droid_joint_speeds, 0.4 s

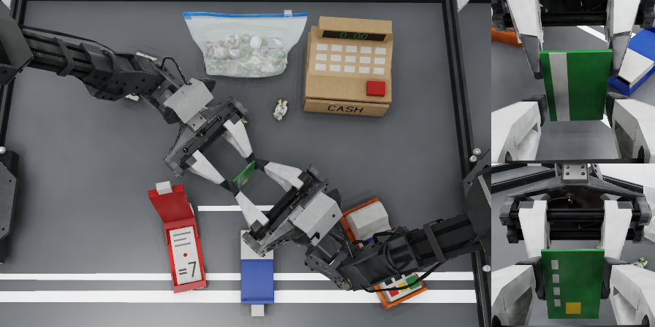R joints 18 34 35 -113 74 159, 38 -10 95, 69 72 -10, 72 -69 0, 45. L joints 30 35 24 -94 67 147, 47 -1 64, -66 -68 -31, -72 70 0, 46. Camera -158 -16 826, 28 1 -96, 0 -100 -1

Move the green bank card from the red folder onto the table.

[0.00, 0.00, -0.01, -0.02, 0.00, 0.00, 1.00, 0.00, 0.00, 0.00, 0.01, 0.00, 0.00, 0.05]
